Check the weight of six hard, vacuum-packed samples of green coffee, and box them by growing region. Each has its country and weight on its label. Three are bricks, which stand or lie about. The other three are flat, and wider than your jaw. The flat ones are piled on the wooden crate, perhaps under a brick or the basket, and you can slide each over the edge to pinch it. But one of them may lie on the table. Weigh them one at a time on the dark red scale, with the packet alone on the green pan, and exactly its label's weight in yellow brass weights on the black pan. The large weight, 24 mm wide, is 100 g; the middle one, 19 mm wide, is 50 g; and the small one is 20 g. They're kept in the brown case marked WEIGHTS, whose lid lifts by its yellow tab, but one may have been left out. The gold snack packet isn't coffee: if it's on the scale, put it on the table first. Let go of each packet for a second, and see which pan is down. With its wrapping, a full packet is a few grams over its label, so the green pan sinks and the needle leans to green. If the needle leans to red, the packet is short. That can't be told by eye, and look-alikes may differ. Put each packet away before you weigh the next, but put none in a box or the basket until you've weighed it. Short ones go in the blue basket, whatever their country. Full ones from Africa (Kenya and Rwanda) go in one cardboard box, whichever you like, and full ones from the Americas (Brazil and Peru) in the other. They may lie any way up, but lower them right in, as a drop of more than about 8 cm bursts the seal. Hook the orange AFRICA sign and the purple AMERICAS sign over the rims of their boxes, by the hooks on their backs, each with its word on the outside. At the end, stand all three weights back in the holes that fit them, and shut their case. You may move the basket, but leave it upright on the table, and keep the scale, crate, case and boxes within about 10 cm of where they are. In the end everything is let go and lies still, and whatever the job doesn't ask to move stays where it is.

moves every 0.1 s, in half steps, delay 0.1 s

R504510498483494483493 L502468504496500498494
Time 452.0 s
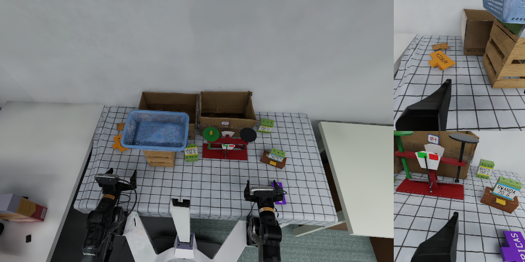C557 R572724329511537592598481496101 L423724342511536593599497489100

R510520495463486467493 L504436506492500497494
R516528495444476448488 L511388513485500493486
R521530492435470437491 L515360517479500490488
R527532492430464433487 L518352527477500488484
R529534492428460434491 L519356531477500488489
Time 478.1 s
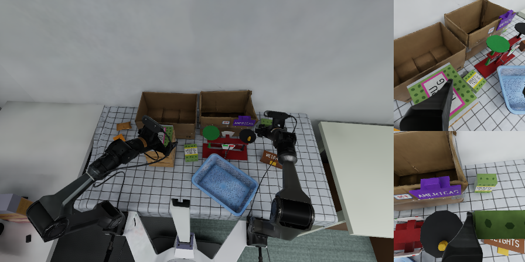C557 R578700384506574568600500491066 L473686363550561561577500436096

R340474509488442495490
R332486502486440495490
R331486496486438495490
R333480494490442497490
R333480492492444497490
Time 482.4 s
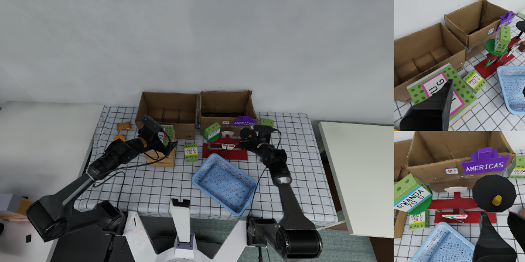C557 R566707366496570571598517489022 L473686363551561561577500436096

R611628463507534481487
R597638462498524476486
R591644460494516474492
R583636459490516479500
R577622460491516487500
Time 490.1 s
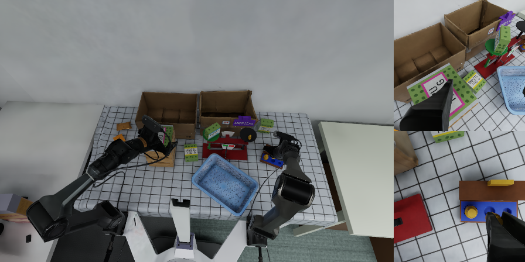C557 R598734370512592536594501465012 L473686363551561561577500436096

R427356542509472493500
R422356547509468489500
R419358543509466485500
R425378534507470487500
R428398530507474491500
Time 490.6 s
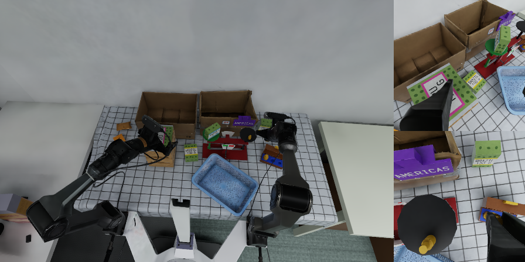C557 R582707381508589544599497487012 L473686363551561561577500436096

R426436522500480500500
R421468519492482505500
R437502511489488507500
R450520506491492507500
R470526502496496504500
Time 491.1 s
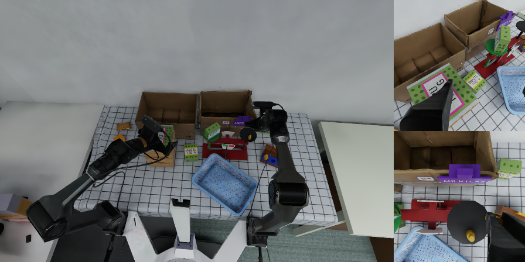C557 R569702385502591542600498500012 L473686363551561561577500436096

R484528501
R492518503
R494506504
R494496504
R494496502
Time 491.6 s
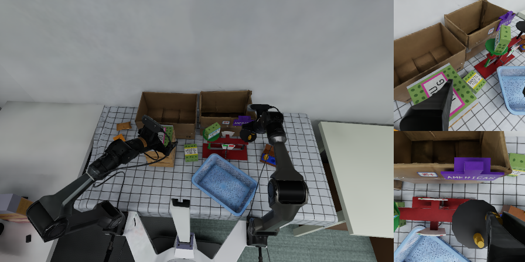C557 R568706385501591541600499500012 L473686363551561561577500436096

R494496500
R494496500
R496496500
hold
hold
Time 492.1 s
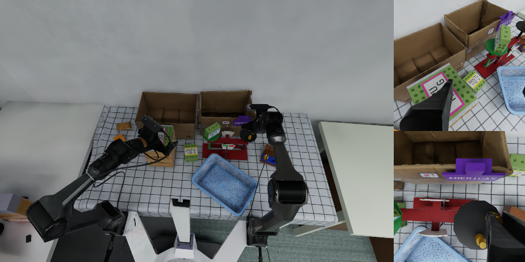C557 R567706385501591542600499500012 L473686363551561561577500436096

hold
R500498500500500500517 L529502510494506504492
R500498500500500500517 L558504519489512509492
R500468496500500500511 L599508534485518513483
R501440490 L626514540481524516486
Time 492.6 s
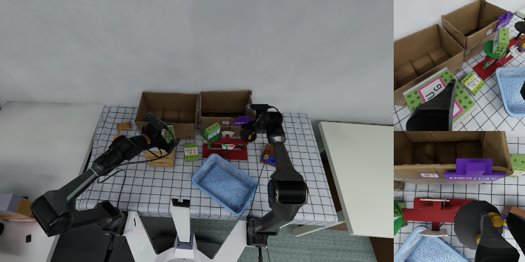C557 R567705385501591542600499500028 L480685366552564557574500433083

R501432482 L640518543481526516480
R502438476 L644518542483526513486
R502460480 L631520537487524511489
R501480486 L615522533491522509495
R501492490 L584522525497518508500
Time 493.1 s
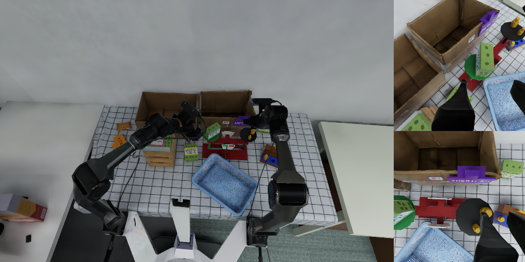C557 R567695383501591542600499500028 L508688377554573542563498422059

R502496494 L564522519499514508500
R502496494 L537516507499510508500
R502494494 L518510501498506506500
R502496496 L508508495
R500496496 L506506496
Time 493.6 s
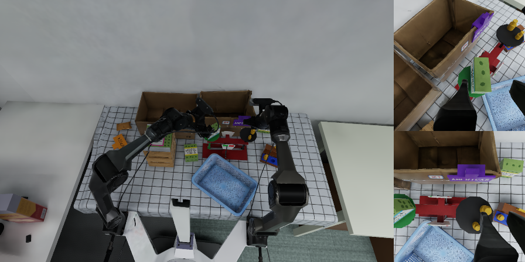C557 R567694383501591541600499500028 L515690379554574539558500419059

L506506496
L504506496
L504506496
L502504498
hold
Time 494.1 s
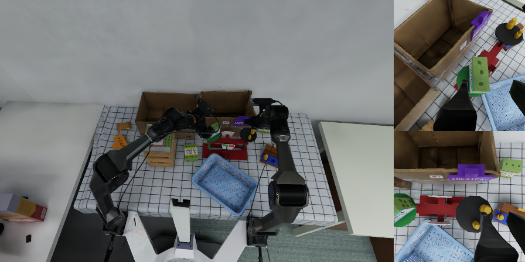C557 R567694382501591542600499500028 L516691379554575538558500418059

hold
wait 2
R502510496 L502504502495500506500
R501518490 L504508504489500515500
R499518492 L502514504488500519500
R500512498 L500522500486500519500
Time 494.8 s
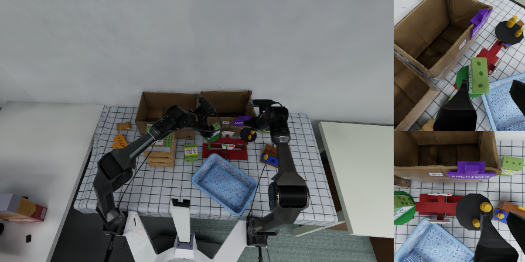C557 R567696381501591541600499500028 L517692379550579534556500417059

R500504502 L498518500491498513500
R500502504 L498510498495498506500
R500502504
R498504504
R498504502
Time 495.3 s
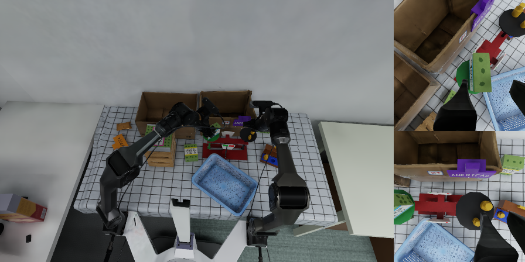C557 R567696381501591541600499500028 L517694379545583531556500417059

R500502502
hold
hold
hold
L506518505
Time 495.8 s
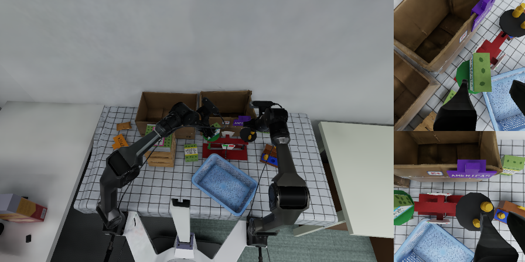C557 R567696381501591541600499500028 L517694379545584531557500418059

L513536511
L519556516
L524568520
L522562518
L517548515
L511528509
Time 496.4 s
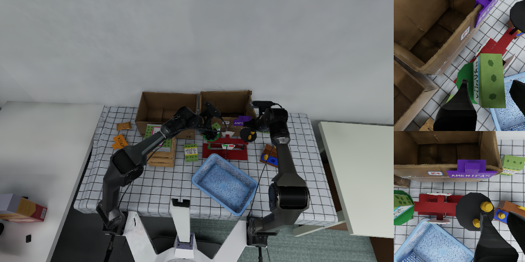C557 R567696381501591541600499500028 L520705382544584531557500418059

L506512505
L504506502502502498460
L502504502502502498460
L502504502502502500460
L502504502502502500474
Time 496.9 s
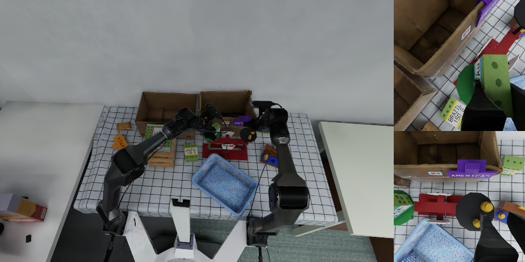C557 R567696381501591541600499500028 L521706383545584531557500418028

L502502500502502500474
L500502500500502498474
L494480504500498500490
L489456509500494500490
L462442531498478498490
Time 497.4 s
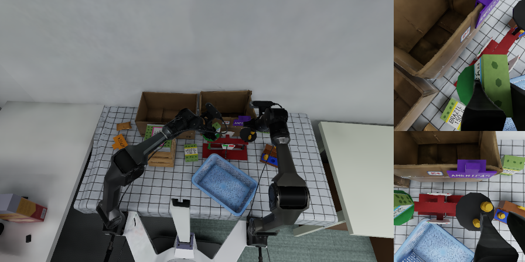C557 R567696381501591541600499500028 L521705383545583531557500418028

L436438555500464494490
L403452590499442492490
L381460614499428488490
L372474623501420486490
L368486623503420484490
